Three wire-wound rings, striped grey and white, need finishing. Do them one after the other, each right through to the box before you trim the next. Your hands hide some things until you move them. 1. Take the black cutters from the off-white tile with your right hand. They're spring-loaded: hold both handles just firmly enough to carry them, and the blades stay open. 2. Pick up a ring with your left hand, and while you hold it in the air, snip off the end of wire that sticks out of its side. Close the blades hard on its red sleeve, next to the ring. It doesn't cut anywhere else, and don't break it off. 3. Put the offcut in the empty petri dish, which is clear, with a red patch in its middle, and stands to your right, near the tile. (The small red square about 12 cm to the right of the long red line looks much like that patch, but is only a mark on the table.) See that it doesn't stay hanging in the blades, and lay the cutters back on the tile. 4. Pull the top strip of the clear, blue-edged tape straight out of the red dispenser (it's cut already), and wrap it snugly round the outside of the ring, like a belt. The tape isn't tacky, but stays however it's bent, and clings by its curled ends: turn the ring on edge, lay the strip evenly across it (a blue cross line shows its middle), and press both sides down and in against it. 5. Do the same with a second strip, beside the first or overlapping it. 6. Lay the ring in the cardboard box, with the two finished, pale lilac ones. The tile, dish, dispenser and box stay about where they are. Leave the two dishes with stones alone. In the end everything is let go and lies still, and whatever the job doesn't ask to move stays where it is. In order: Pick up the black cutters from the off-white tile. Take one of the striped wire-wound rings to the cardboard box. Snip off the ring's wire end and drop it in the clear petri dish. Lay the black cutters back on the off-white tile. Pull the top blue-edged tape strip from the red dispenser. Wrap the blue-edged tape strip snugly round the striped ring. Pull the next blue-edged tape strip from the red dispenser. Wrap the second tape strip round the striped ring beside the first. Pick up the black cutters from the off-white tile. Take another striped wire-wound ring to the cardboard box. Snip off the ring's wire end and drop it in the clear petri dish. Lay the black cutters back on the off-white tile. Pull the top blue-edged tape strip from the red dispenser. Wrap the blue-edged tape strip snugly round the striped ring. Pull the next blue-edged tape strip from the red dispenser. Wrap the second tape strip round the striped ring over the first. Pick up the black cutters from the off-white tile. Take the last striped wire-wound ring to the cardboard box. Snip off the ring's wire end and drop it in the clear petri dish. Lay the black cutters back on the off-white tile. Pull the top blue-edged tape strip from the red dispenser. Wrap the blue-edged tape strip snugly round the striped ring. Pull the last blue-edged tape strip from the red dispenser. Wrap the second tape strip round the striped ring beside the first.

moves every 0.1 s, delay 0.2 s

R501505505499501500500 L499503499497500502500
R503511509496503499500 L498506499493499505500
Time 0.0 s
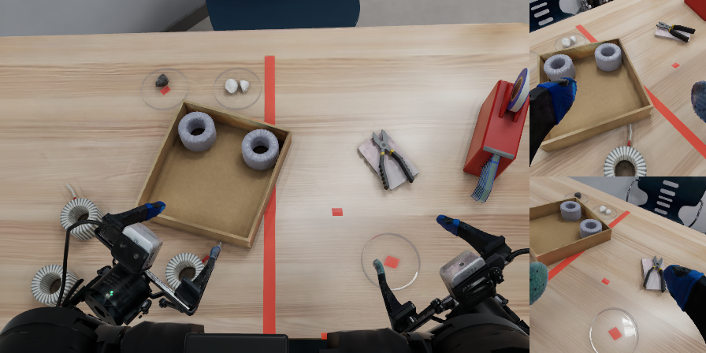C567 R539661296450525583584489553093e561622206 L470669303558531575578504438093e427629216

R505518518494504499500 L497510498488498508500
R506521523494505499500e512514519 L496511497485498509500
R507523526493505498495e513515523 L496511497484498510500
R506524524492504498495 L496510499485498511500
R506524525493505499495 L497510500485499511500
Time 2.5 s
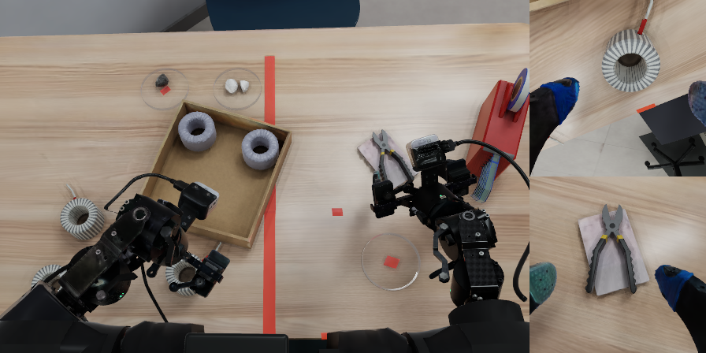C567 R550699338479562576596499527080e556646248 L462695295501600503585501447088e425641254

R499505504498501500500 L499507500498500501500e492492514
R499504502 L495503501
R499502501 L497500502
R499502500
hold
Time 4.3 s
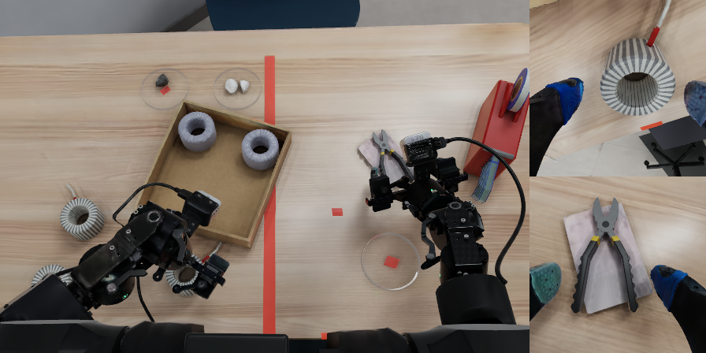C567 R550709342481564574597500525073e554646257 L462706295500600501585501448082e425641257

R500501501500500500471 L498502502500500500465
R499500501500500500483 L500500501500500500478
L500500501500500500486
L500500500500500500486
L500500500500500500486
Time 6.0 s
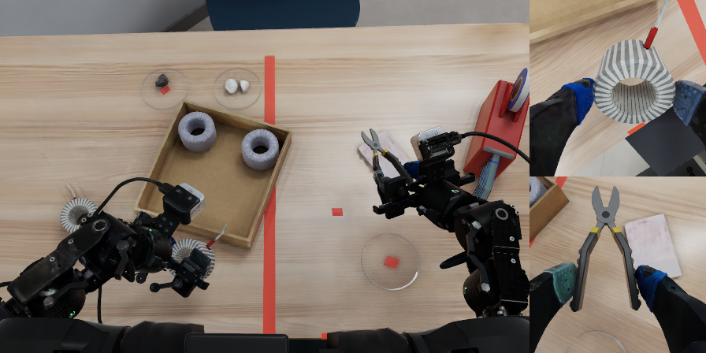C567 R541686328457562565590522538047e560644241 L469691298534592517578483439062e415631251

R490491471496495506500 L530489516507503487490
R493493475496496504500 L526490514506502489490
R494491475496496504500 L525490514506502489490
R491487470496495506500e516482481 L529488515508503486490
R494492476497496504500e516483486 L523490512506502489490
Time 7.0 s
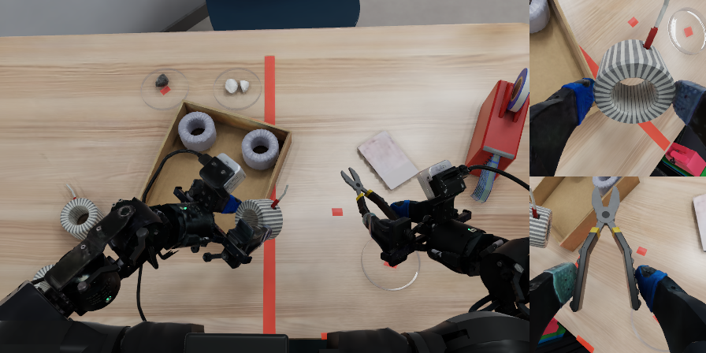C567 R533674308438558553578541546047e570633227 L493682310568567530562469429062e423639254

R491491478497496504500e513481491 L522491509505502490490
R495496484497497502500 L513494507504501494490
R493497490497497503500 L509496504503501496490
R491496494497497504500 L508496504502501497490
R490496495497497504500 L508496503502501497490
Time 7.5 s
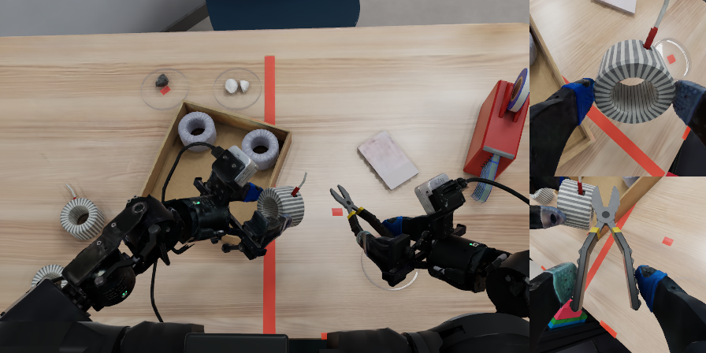C567 R529670301432556547573548549047e573628224 L500680313575557533558467425062e426642255

R491497496498497503500 L507496503502501497490
R494496499 L505497502501501497490
R495497502500499501500e506497507 L504497501
R495498505499499502500e506499509 L503498501
R495499506 L503497501
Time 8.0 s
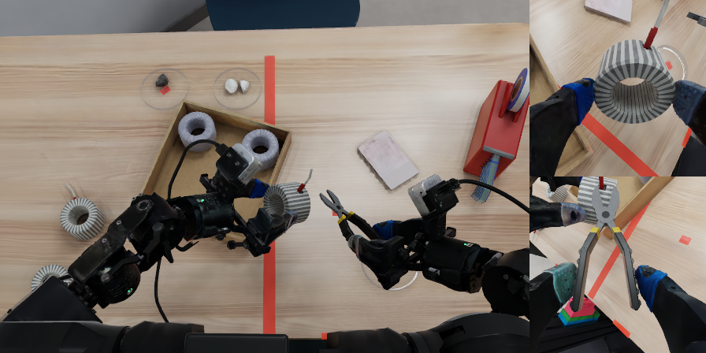C567 R525670299428554543569553549047e574628225 L502679314577555532556466424062e427642256

R497500505 L502497501
R499500502 L502497500
L502498500
hold
hold
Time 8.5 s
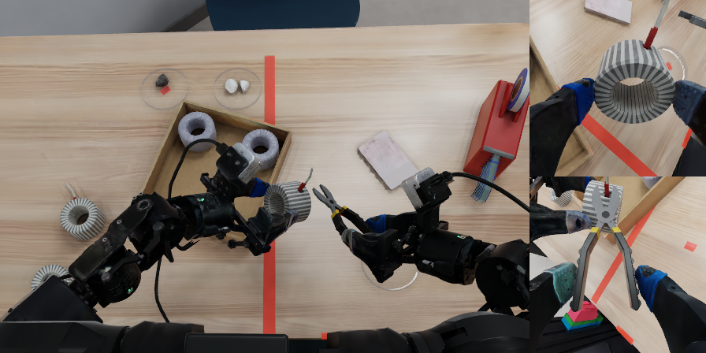C567 R524669301426553542568554550047e575629228 L502679314578554533556466424062e427642256

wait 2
R495504502
R490508504
R490507503
R492505504
R493504505
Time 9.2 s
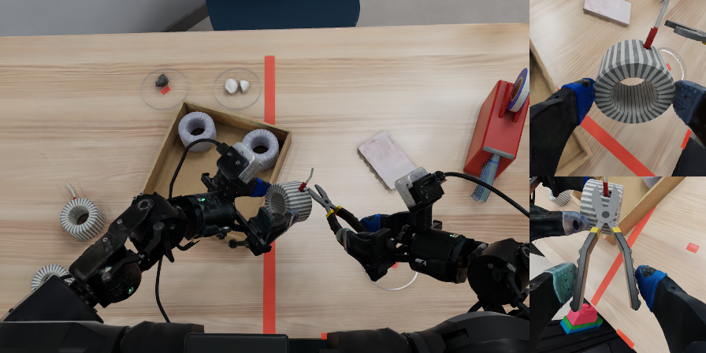C567 R521671302426553542567554550047e574631229 L502679314578554533555466424062e428642256

R493503505
R494502504
R494502504
R494502504
R495501505
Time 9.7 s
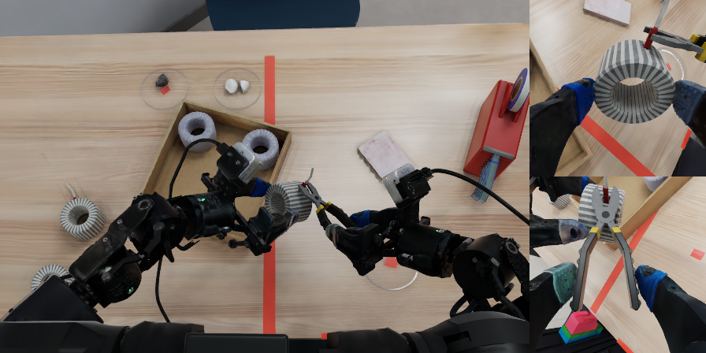C567 R518673305426553542568554550047e572633231 L502679314578554533555466424062e428642256

R497501503500499500460
R499500502500499500460
R499500500500500500467
R499500499500500500472
R499500499500500500472
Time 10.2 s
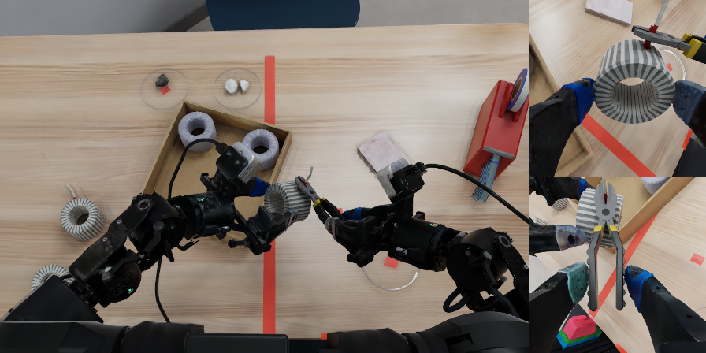C567 R518673306427553542568554550029e571635233 L502679314577554533556466425062e428642256

R499501499500500500472
hold
R499501498
R499501498
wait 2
R501497501
R502495501
R506490504
R508486506
R519487497499500495490
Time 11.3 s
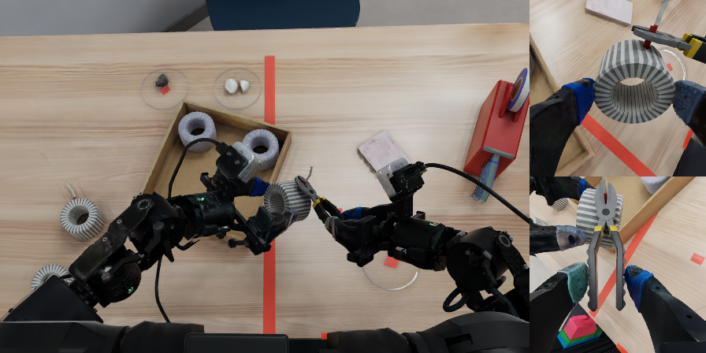C567 R518672306427554541568554549029e572633232 L502679314578554533555466424062e428642256

R528489487497500489490 L498504501
R526495483496500489490 L497503502
R521507484494499487490 L497503502
R522517486493500484490 L497502502
R524521486493500482490e504493497 L499502501504500501490
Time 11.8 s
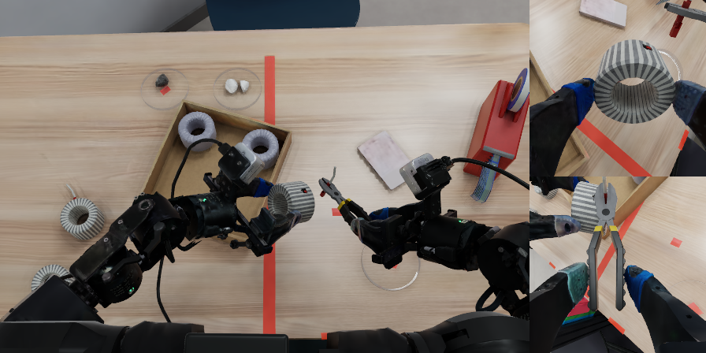C567 R527668302434565539574547547029e577627231 L503678313579553532554466423062e428642256

R524522485492500483490e503495498 L500502500508500502490
R523522486492500483490 L503502499514501502490
R523522486492500482490 L505502496517503502490
R522522485492499483490 L507502495518503501490
R522522486493499483490 L507502496519503501490
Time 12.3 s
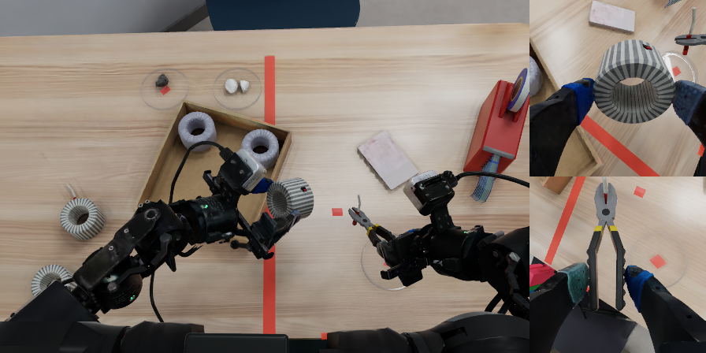C567 R539679296458586530586528542029e579624230 L503679315578548541554482418062e428643254

R523525488493500483490 L506502496518503501490
R523526491493500483490 L505503496518503502490
R521527494494500484490 L506503497519502502490
R517528495495500486490 L507504496518502502490
R512521497497501491490 L506503496518503501490
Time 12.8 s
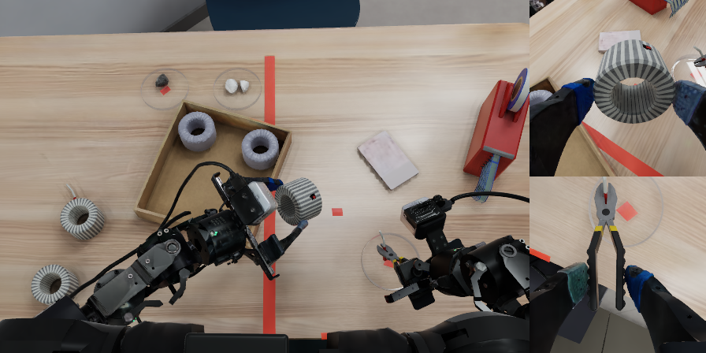C567 R549693289484597517591507541029e579625232 L506679314579534551549514414062e428643252

R508513500498501494490 L505503496518503501490
R506505503500501496518 L505504497518502502490
R503500503500501499518 L506503496519502502490
R503498503500500500514 L506502496519503502490
R503497504 L506503497519503502490
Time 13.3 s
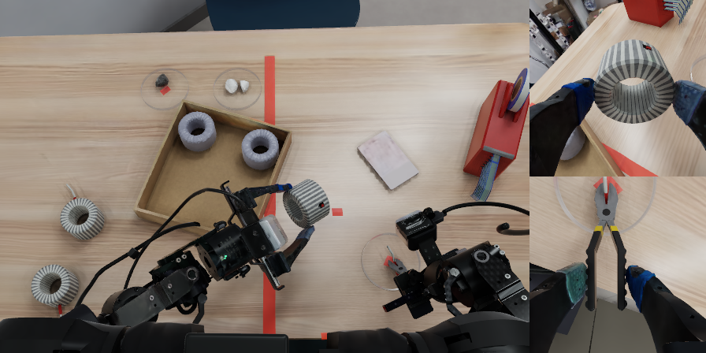C567 R552699287494599513591500540047e578628234 L509679313581518556545543422062e431645251

R506491500502501499500 L506503498519503502490
R510485495504501500500 L506502499519503502490
R507491509508502502500 L504502499514502502490
R502501524510502503500 L503502499510501501490e508504499
R500504530510503503500 L502500499507501501490e507503498
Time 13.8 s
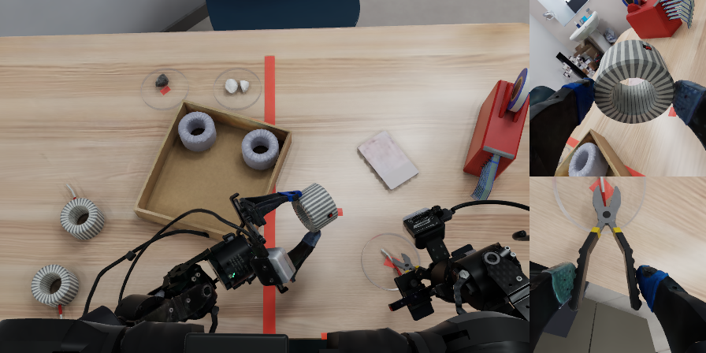C567 R553695288492598519592500540048e579626233 L512680312583503556540566437062e435647252

R500503536512503503500 L500499501504500500490
R499504539513503504500
R499504536512503504500
R500504536512503504500
R499504539513503504500
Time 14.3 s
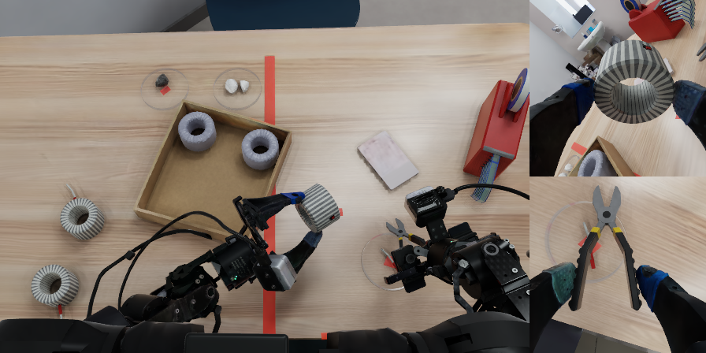C567 R552698303487592537594499535048e575631235 L513680312584500555539570441062e437648252

R500504536512503503500
R500504536512503504500
R500504538513503504500
R500503536512503504500
R500504534510503504500
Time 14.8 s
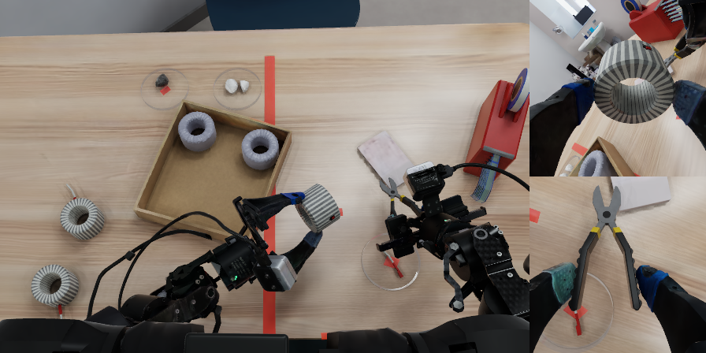C567 R551701320483580557595499531048e570638241 L513680311584499555539571441062e437648252

R501505532509503503500
R502504529509503502500
R502503523507502502500
R502502517505501501500
R502501515504501501500
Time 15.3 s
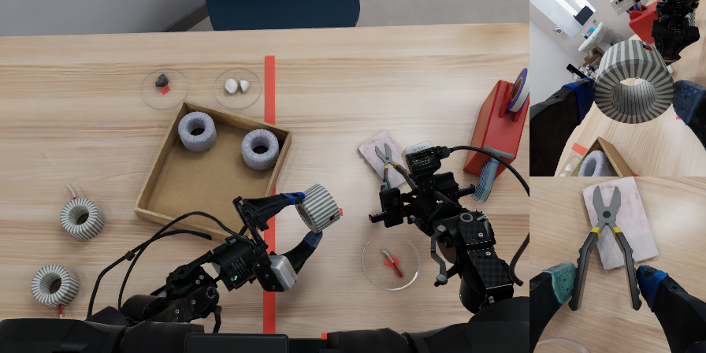C567 R550703334481570569596500527048e564642248 L513680311584499555539571441062e437648252

R502501513503501501500
R503501512503501501500
R503501511503501500500
R503501511503501500500
R502501511
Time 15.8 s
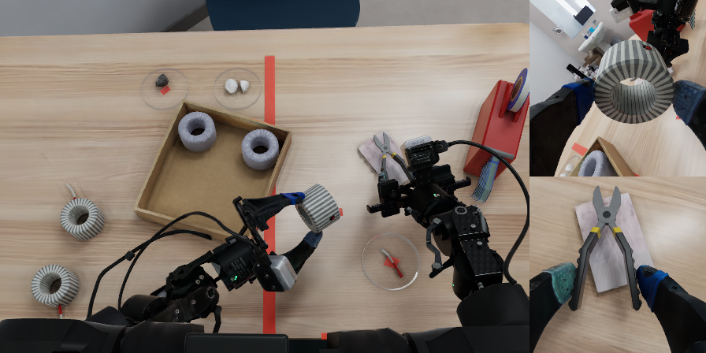C567 R550705338480566572596500527048e561644253 L513680311584499555539571441062e437648252

R502500510502501501500
R502499507
R503498505
R503497504
R502497504
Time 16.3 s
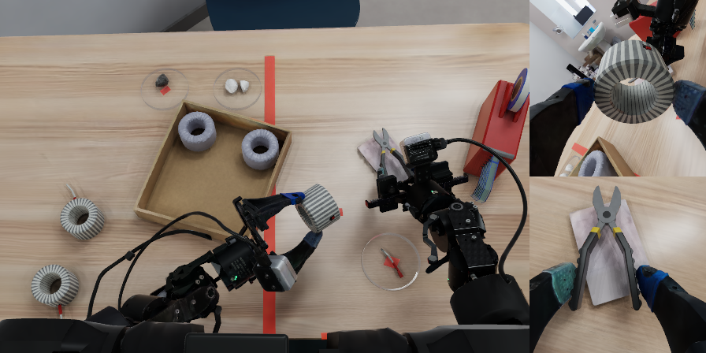C567 R550706340480565573597500526048e560644255 L513680311584499555539571441062e437648252

R502497504
R502497504
R502497503
R502499501
R501499501
hold
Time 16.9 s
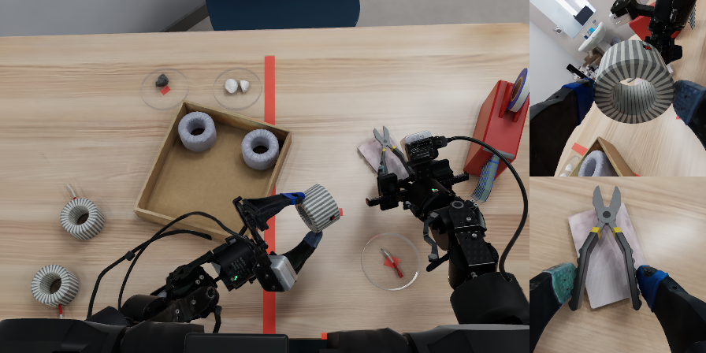C567 R550706341480564574597500526048e559644256 L513680311584499555539571441062e437648252

R501506502
R500514502
R499515501
R498512500
R500505501500500500519
R499502500500500500518
R498500499500500500511
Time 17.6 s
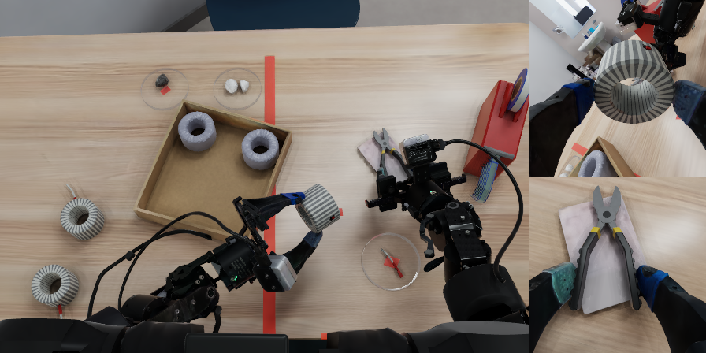C567 R551710343481564574597500525055e558644259 L513680311584499555539571441062e437648252

R498500499
R498490496
R499479494
R503463489
R505455485498502500500
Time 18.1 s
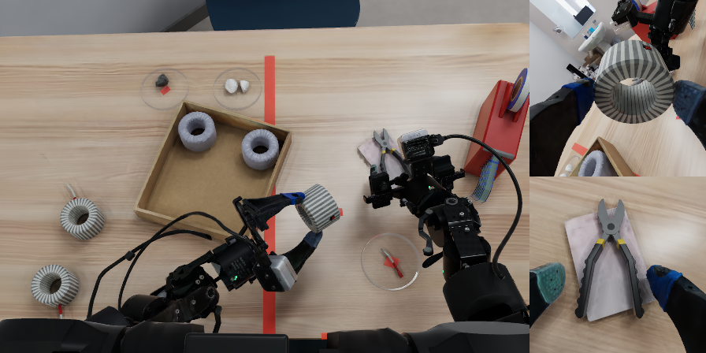C567 R549705344480563575597500526066e560643257 L513680311584499555539571441062e437648252

R514458482495507500492
R522468480493512500492
R530484478491516500489
R531494478490516500493
R531498478490516501490
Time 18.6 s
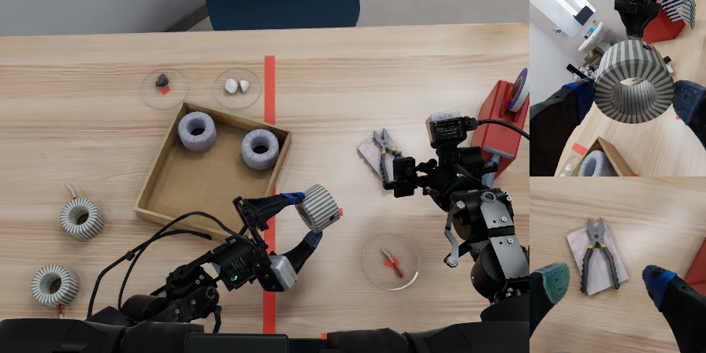C567 R559687337492569572599502510056e567640247 L513680311584499555539571441062e437648252

R532498479490517500493
R531498479489517500490
R528498481490515501494
R519499486494509500500
R516502489494508500493e499501498
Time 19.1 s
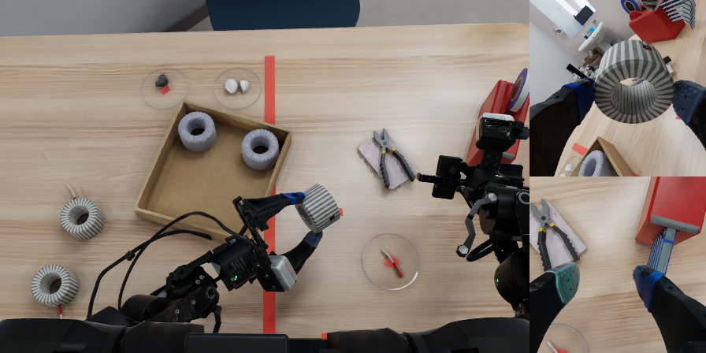C567 R574684329510579560598503481041e570638243 L513680311584499555539571441062e437648252

R515504489493509501493e498502501
R516502492494510501500
R513500495496508500500
R509500501498506500500
R506502504498504500500
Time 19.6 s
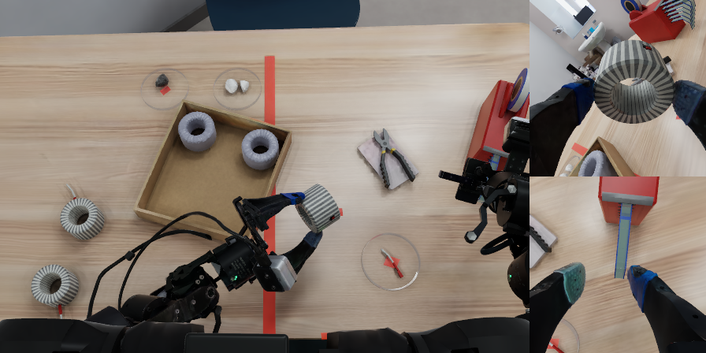C567 R580685325516584551595501468034e570638244 L513680311584499555539571441062e437648252

R505503506498503500500
R503505505498503500500
R503505505498504501500
R502504504498503501500
R501502502
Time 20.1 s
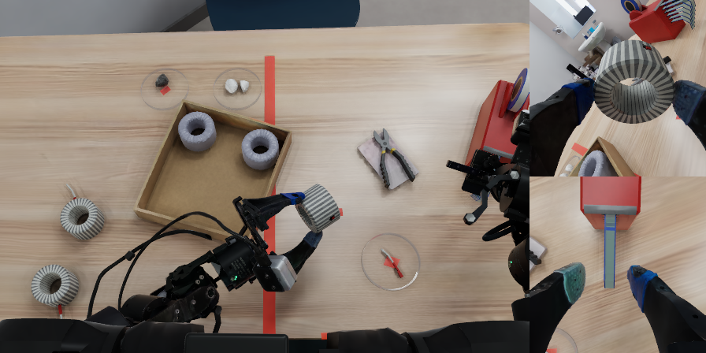C567 R583686327520585548593500462034e570638247 L513680311584499555539571441062e437648252

hold
R499501499
hold
hold
hold
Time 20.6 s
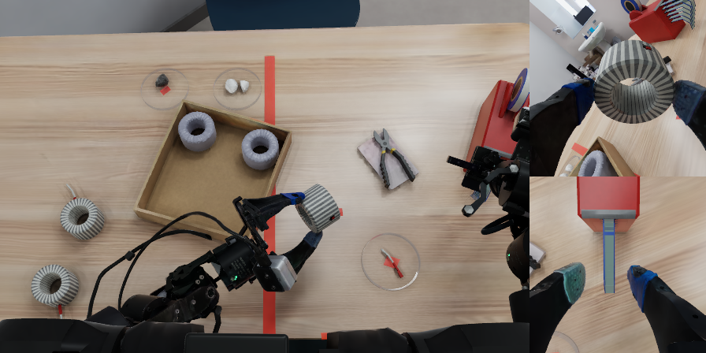C567 R584687328520586547592500461034e569639249 L513680311584499555539571441062e437648252

hold
R499510497500500500495
R499519495500500500495
R498521494
R499517493
R500511494498499500478
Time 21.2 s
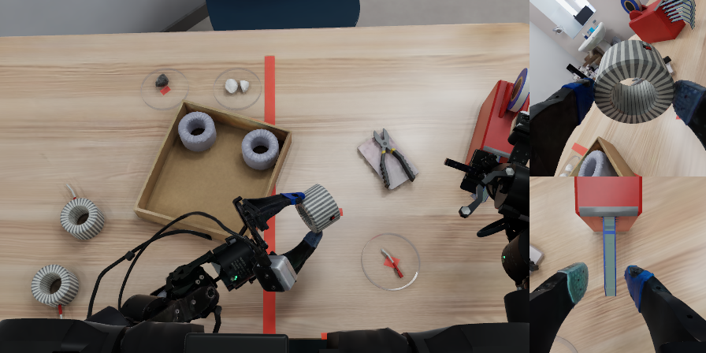C567 R583691328520585548592501460030e568639249 L513680311584499555539571441062e437648252

R500507494498499500478
R500504495499500500488
R500503496
R500503496
R500504496
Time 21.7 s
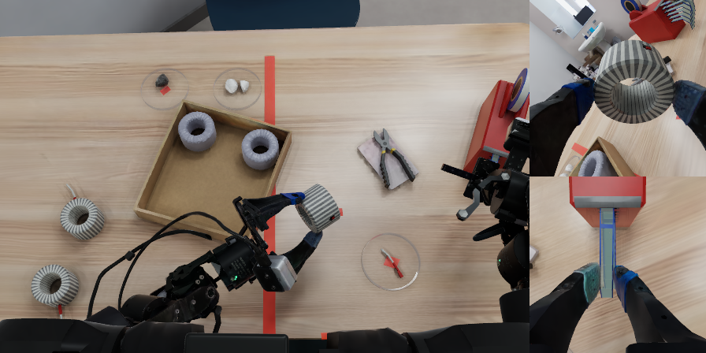C567 R583693327520586547592501460010e567640248 L513680311584499555539571441062e437648252

R498503491
R495503486
R491503475
R487502466
R489501474
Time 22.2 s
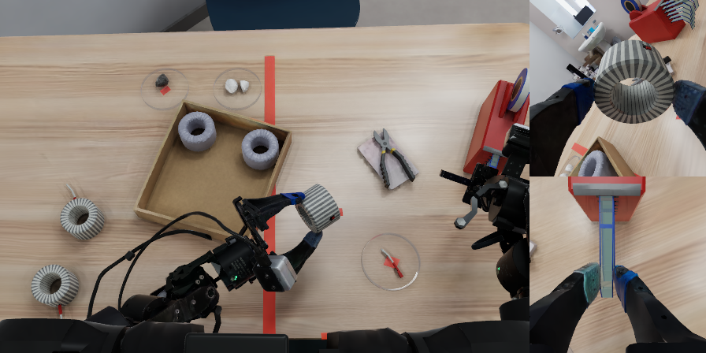C567 R582693323521586548592500461010e567640244 L513680311584499555539571441062e437648252

R489501474
R489499470
R485501464
R486487466499497500500
R486473468500494500500
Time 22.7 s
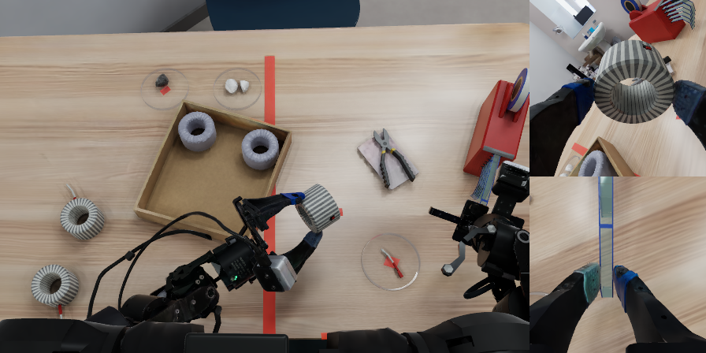C567 R576694308520586547592500461010e567637231 L513680311584499555539571441062e437648252

R485463484500488499500
R482462497499484499500e512485493
R477468511501481499500e512493506
R472478513501481500500
R469484514500481500500
